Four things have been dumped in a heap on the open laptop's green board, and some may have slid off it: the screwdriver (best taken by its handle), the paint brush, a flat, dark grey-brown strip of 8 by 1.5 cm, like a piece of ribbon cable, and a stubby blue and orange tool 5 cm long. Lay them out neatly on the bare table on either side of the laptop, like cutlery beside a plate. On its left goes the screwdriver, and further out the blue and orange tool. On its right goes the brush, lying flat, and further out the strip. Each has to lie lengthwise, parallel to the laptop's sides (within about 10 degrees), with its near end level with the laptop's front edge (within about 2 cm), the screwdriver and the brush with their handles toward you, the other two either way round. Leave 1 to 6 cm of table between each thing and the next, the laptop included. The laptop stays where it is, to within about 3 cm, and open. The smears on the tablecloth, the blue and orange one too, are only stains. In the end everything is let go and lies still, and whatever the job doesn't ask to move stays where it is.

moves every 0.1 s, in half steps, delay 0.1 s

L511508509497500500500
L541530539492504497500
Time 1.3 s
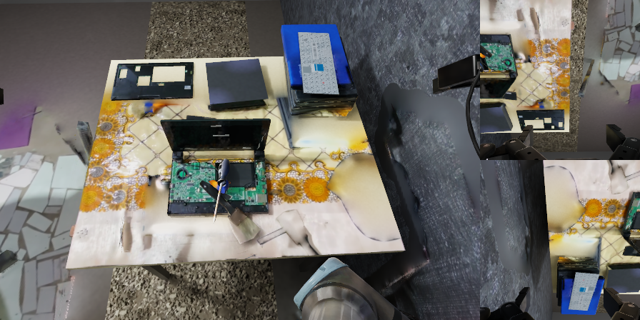C561 R588588331499588548400502495087 L406587321498587549400501496088

L589566576485506495500
L646610615475510492500
L709660639464514492500
L679640613469512492500
L718680610464512494500
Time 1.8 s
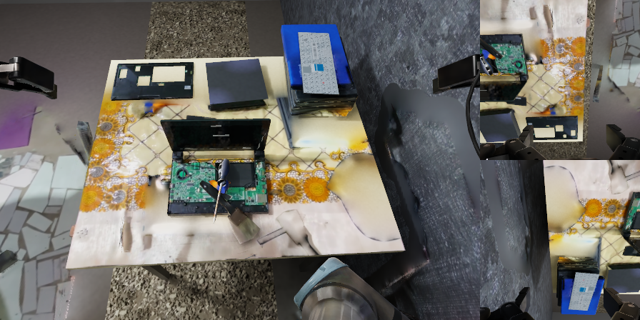C561 R588588331499588548400502495087 L421598334503591541400503499088

L664638575473508497500
L706682568466510500500
L660642545473508499500
L702690535466510503500
L656648522476506502500
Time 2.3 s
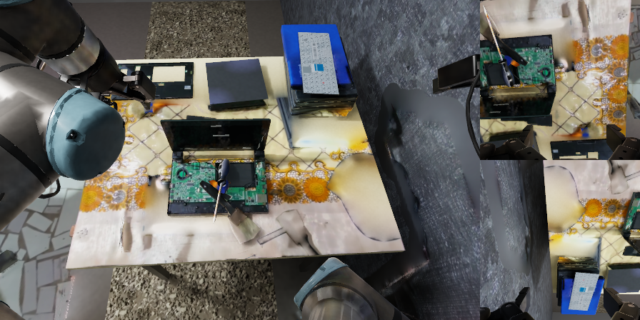C561 R588588331499588548400502495087 L450622346506597525400505504088

L690690506470508505500
L645646500477506504500
L667680483472506508500
L670696465471506509500
L636660468477504510500
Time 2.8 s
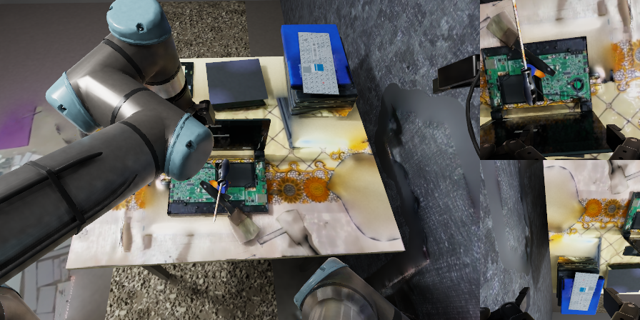C561 R588588331499588548400502495087 L475647348504599510400504507088

L625654461478504508500
L593620465484504506500
L564584474488502505500
L541552483493502504500
L521528490
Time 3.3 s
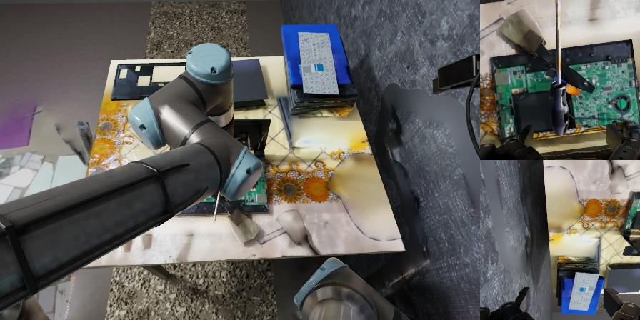C561 R588588331499588548400502495087 L492668343500600500400500509088

L510514497
L506506498
L503502500
hold
hold
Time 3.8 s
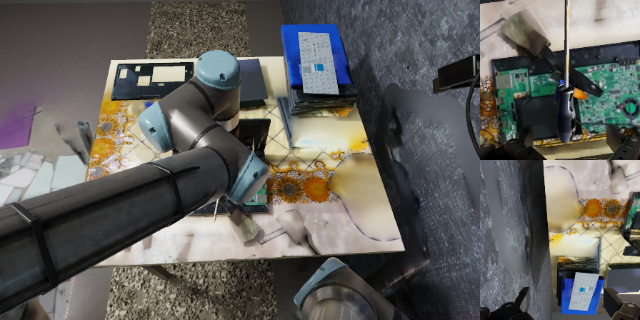C561 R588588331499588548400502495087 L494671342499600499400499509088

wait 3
L499506498502500499464
L499512498502500499464
L500520497502498499464
L500524497
L500528497500498500476
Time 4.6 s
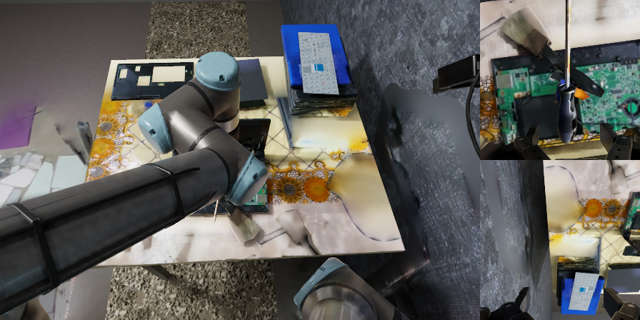C561 R588588331499588548400502495087 L494672342500600499400500509069

L500528497500500500490
L500526497
L500524497
L499522498
L499522498
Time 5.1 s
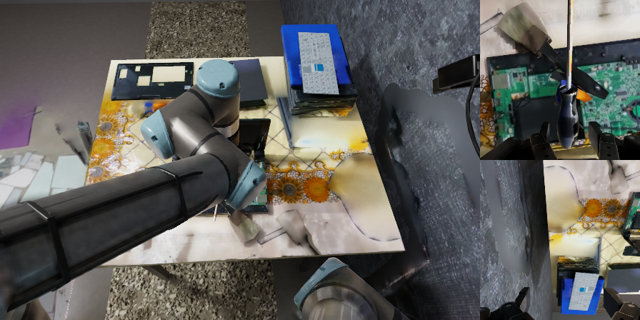C561 R588588331499588548400502495087 L494675342500600499400500508051

L499520498
L499518498
L500516500
L500514500
L500514500
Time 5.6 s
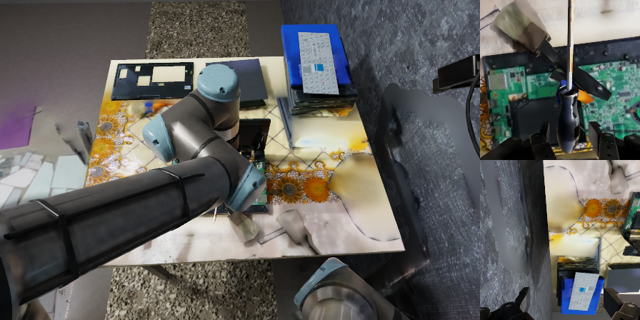C561 R588588331499588548400502495087 L494678342500600499400500509051

L499512498
L499512498
L499510498
L499510498
L499510498
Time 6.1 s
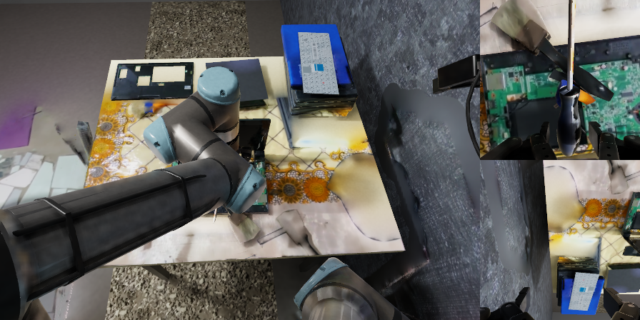C561 R588588331499588548400502495087 L494680342500600499400500509051

L499510498
L499510498
L499510498
L499510498
L499510498
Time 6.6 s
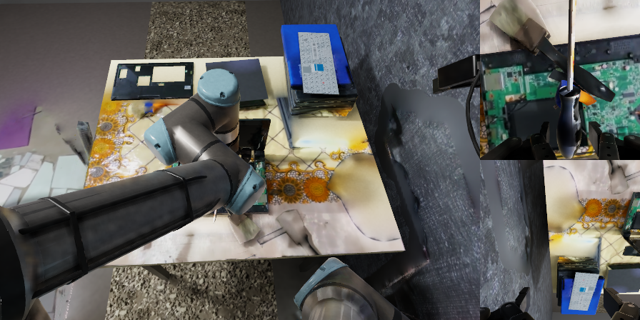C561 R588588331499588548400502495087 L494681342500600499400500509051

L499508498
L499506498
L500504500
hold
hold
L500502500500500500460
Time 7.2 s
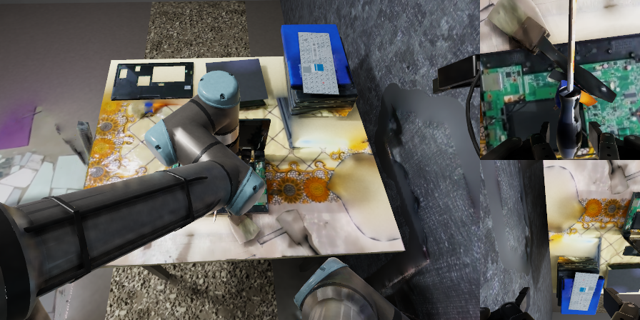C561 R588588331499588548400502495087 L494682342500600499400500509051

L500500500500500500460
L499500498500500500460
hold
L500498500500500500461
L500498500500500500469
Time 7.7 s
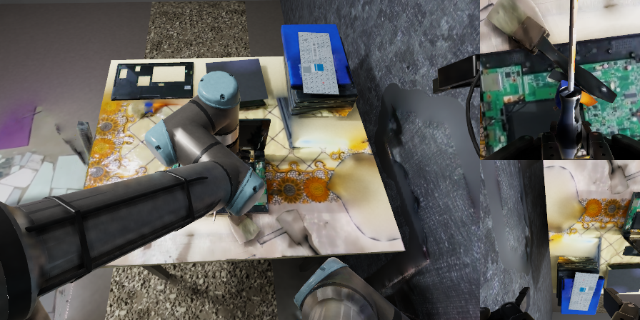C561 R588588331499588548400502495087 L494682341500600499400500509032

L500488500500500500469
L500478500500500500469
L500458500
L500442500500504500490
L498440494500518500490
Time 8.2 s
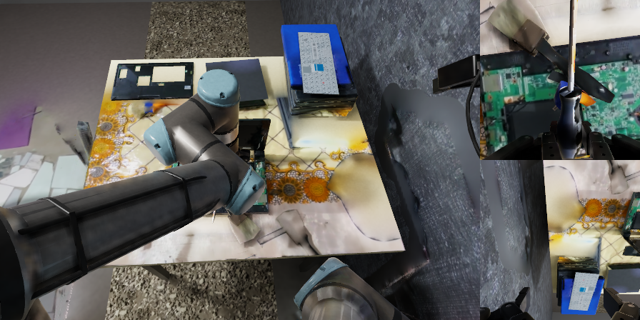C561 R588588331499588548400502495087 L494680341500600499400500509032

L492442488500530500490
L490448482502542499490
L486452478502548499490
L485456476502554499490
L482460473500556500490
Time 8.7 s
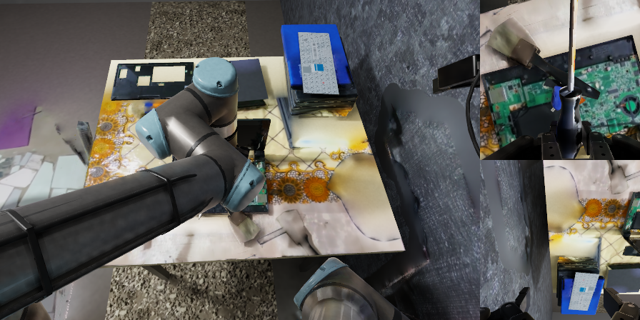C561 R588588331499588548400502495087 L493672339500600499403500524032

L482460473500558500490
L482460473500558500490
L482460473500558500490
L482462473502558499490
L483466477502550499490
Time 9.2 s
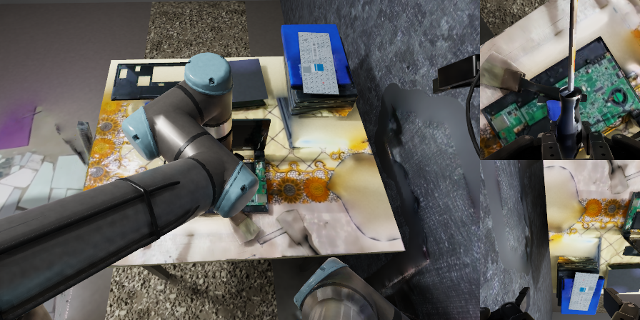C561 R588588331499588548400502495087 L490666335500600499414500552032

L486470480502544499490
L488480486500530500490
L492486491500520500490
L496492495500510500490
L499496498
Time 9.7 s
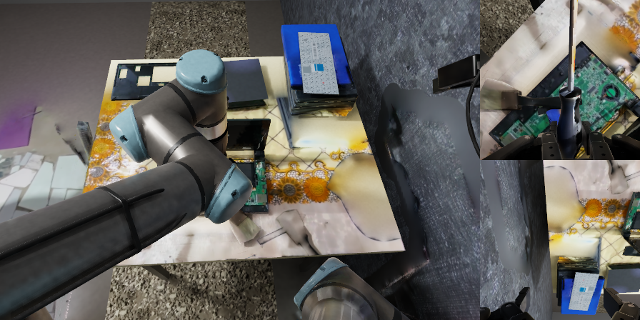C561 R588588331499588548400502495087 L488662332500600499427500568032

hold
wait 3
L497500500500504500490
L494502500498508501490
L490504501497514500490
L486508499496520501490
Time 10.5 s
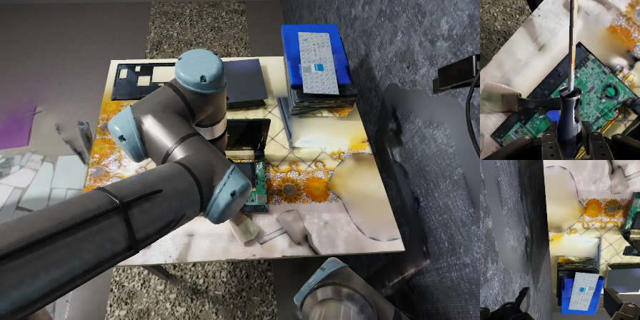C561 R588588331499588548400502495087 L488662332500600499429500570032

L482512500496524501490
L477514501494530500490
L473518499493536501490
L469520500492540499490
L465522499490546501490
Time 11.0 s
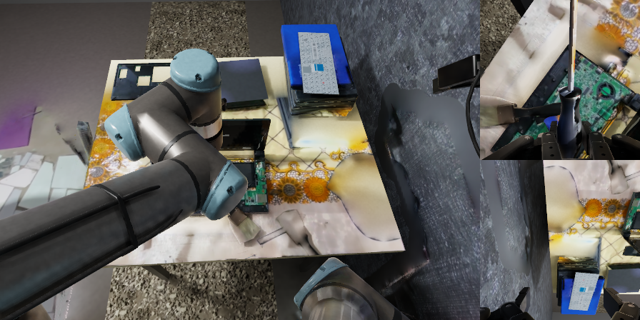C561 R588588331499588548400502495087 L485663332499600497439502579032

L462524498489550499490
L461526497487554498490
L458528497487558498490
L456528495486562496490
L454528495486564493490
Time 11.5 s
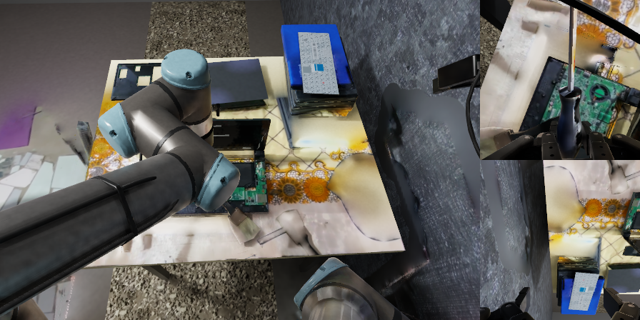C561 R588588331499588548400502495087 L480666332498600492462507592032

L452530493486568493490
L449530493485570492490
L448530492484572490490
L447530490484574487490
L447530490483574486490
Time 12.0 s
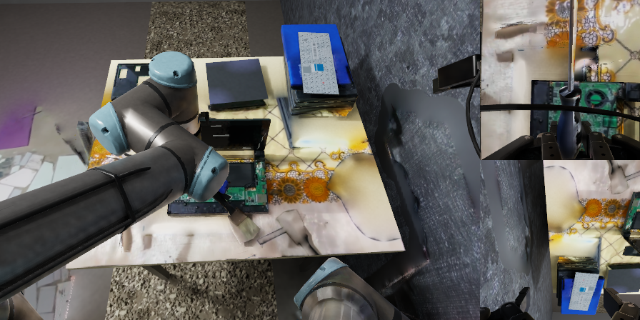C561 R588588331499588548400502495087 L472670331498599485497515599032

L447530487483574483490
L447530487483574483490
L449530486483576480490
L447530485485576479490
L447528485483574477490
